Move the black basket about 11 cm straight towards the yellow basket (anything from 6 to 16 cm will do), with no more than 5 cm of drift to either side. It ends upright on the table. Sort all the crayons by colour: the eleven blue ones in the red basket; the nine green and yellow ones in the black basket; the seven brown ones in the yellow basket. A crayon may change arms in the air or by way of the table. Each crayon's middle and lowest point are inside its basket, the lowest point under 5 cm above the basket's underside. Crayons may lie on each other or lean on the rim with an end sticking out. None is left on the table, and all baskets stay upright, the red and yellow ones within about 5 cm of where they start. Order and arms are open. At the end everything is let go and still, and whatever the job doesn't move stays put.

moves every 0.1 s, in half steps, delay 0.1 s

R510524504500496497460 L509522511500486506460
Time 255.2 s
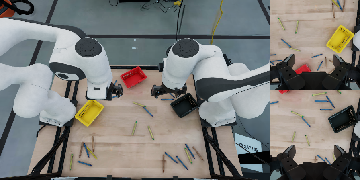C565 R535670322501600498600499505085e652585328 L468669323500600500400500505085e350586329

R517548508500492494460 L517542523502472510460
R527574512498486493460 L526562534501458514460
R533592517498482490460 L530572541502450518460
R536600520497480489470 L531574540502446518463
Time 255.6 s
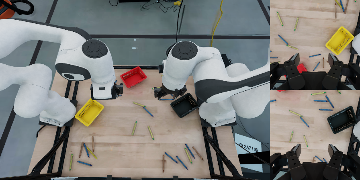C565 R537677323504600498600497509051e651584328 L469675327495600500401495490056e356583328

R536600520497480489480 L531570537502446518472
R535600518497478489490 L531568534504446517480
R535598518497476489500 L528564531505444515489
R536598517497476489500 L524564530506444514500
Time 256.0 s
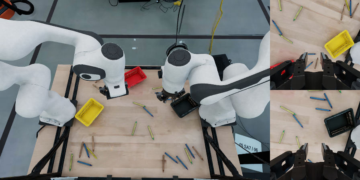C565 R542690325510599496598491518031e648583329 L472686333487599499408487464028e369579327

R536598517497476489500 L522564529506444514500
R538598518497476489500 L518564528506444511500
R538598518495474487500 L517564529507444510500
R538598518495474487500 L511564529507444507500
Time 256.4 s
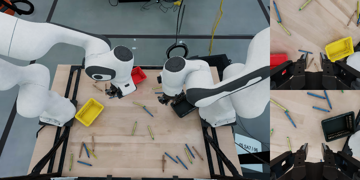C565 R547702327515599495595487528031e641580330 L474695338481598498422484440028e380578327

R538598518495476487500 L508564529509444505500
R538598518495476487500 L504564528509442502500
R538600518495476487500 L501564528509442502500
R538600518495478487500 L494566527508442500500
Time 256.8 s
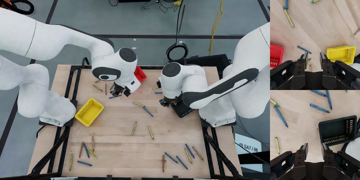C565 R551715329521598494591483539031e630578331 L476704343480598497442485420028e388578328

R538600518495478487500 L488568527508444497500
R537600515495478487500 L481570526508444494500
R539600511495480487500 L477570525510444493500
R536596506497486489500 L473568527508444491500
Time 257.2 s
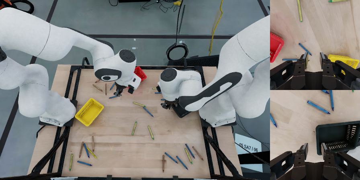C565 R556729331527596494585479548031e614577331 L475714348483599496468491406028e395578330

R533594500497490492500 L470566527509444490500
R528578499497494494500 L467566527508444488500
R524564498 L466568528509444487500
R518544501 L462570530508444486500
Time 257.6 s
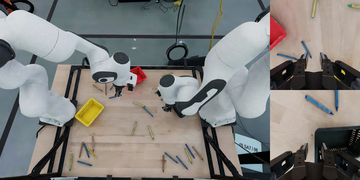C565 R560739330529595494583478551031e601578329 L472724353490599497494496400028e399579332

R513526501 L462568530508446486500
R510514501 L467552521505460488500
R506508500 L471546517504466490500
R506506500 L477540514504472493500
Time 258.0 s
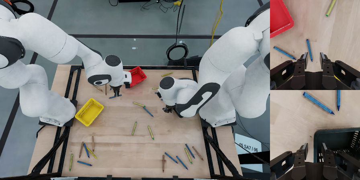C565 R560741331530595494583477551031e597579329 L468732357496600499514499401028e403580334

R506506500 L479538511504474493500
R506506500 L481534509503478494500
R506506500 L482530508503482494500
R506504500 L485526505501486496500
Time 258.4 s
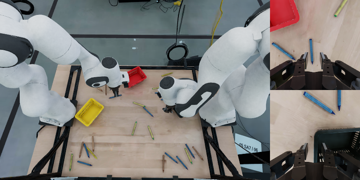C565 R560741331530595493583478552031e597579328 L467736358499600500523500403028e407581335

R506502500 L486522503500490497500
L487522502500494500500
L490522502
L490520502
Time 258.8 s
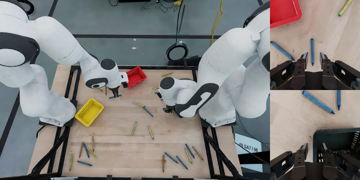C565 R561742331530595493583477552031e596579328 L466739358499600500525500403028e410582337

L493514502
L494510503
L494504503
L497502503
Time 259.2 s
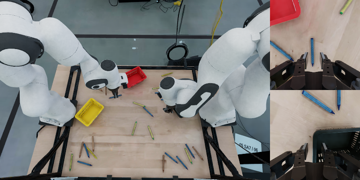C565 R561742331530595493583477552031e596579328 L465741358499600500525500403028e412583337

L497502503
L497500503
L496502502
hold
hold
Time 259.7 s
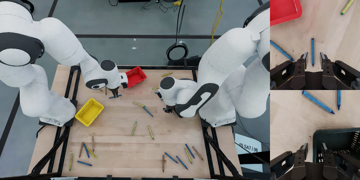C565 R561742331530595493583477552031e596579328 L465741359499600500526500404028e412583337

hold
hold
hold
hold
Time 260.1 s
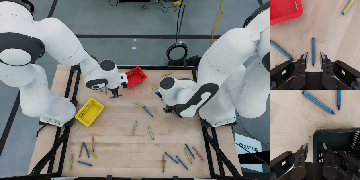C565 R561742331530595493583478552031e596579328 L465741358499600500527500404028e412583338

hold
hold
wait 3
R499500501500500500469 L500514500
R499500501500500500469 L500528503
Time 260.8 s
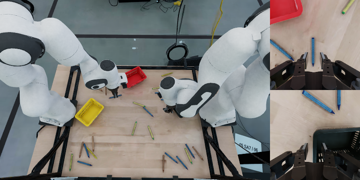C565 R561741330530595493583478552027e596579328 L465741358500600500527500404028e413583338

R499500501500500500473 L497540503
R499500501500500500482 L497548503
R499500501500500500489 L497546503
R499500501500500500489 L502540504
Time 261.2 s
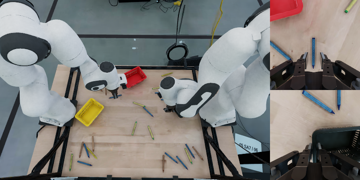C565 R561741330530595493583478552011e596579328 L464746359500600500528500404028e417585339

R499500501500500500489 L506532503
L510526504
R497488500 L513518504
R496476499 L513512504
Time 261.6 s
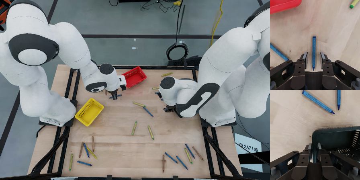C565 R561741330529595493583478552011e598579329 L463749359500600500529500404028e421587341

R473470497 L513510504
R453468492 L511508502
R430476490 L510508504
R416486488 L509506502
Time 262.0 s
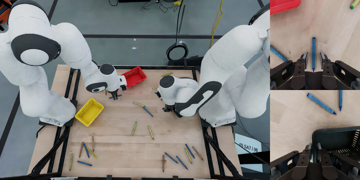C565 R556738330528596492583480552011e599579329 L464750359500600500528500404028e422588341

R409494484504502496490 L506506503500502500472
R407504480504502493490 L503504500500502500472
R410512477504502490490 L500502500500500500475
R410518477504502490490 L500500500500500500484
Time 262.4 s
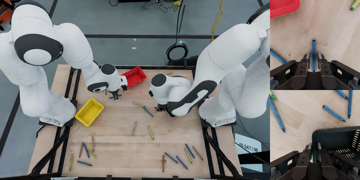C565 R542734329526596493583482553011e595580328 L465751359500600500527500404008e423588342

R423528478504502490490 L500488500500500500492
R437536480502504491490 L500476500500500500493
R460544482501504490490 L499458499500500500493
R477548484501504490490 L497440500
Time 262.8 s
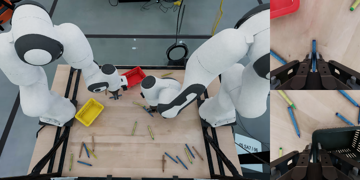C565 R533737327527596494583481552011e587582326 L466749359500600500527500404008e421587341

R487546488501502490490 L494444497
R491542489501502493490 L490454496
R491534489 L483466495
R490526488 L478478494
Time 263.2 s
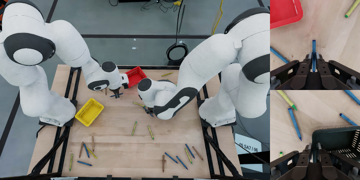C565 R533740327529595494583478551011e583584325 L467745360501600500527500404008e417585340

R490520488500500497520 L477484493
R488516489499500499520 L478486494
R485496489499500499520 L484486494
R484478491499500499510 L491488495
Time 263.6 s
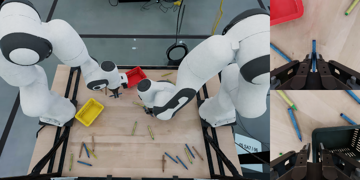C565 R532740327529596494583478551031e583584325 L465744359500600500527500404008e415584339

R481452485501502501500 L496490496
R482430478503504503500 L499496499
R482434454506508508500
R484446431509512514500 L501504501
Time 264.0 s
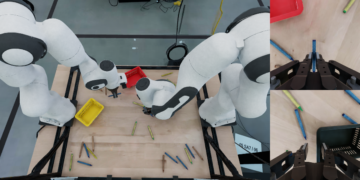C565 R528734324525597493585482549031e587583324 L464742359500600500527500404008e413583338

R489472414511514518500 L501504501
R497494405512514519500 L503504503
R499518409512516522500 L503504503
R499534415512516522500 L503504503
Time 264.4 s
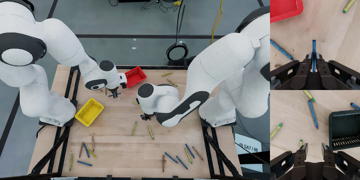C565 R525731312516599495589488543031e590581322 L464742359500600500526500404008e413583338

R497548421511516521500 L503504500
R494556429509516519500 L503504500
R496550451506512514500 L503504500
R497556465506510511500 L503504500
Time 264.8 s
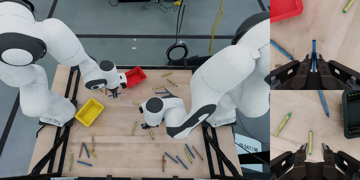C565 R523737300504600498593497536031e587583317 L464742359500600500526500403008e413583338

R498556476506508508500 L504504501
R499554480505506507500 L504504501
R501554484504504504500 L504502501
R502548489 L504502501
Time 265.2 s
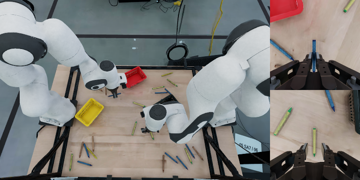C565 R523742298500600499594500533031e582586314 L464743359499600500527500404008e413584338

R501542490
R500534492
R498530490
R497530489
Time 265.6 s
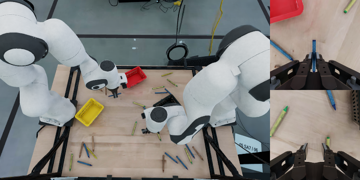C565 R523746298500600500594500533031e579588312 L465743359499600500527500404008e414584338

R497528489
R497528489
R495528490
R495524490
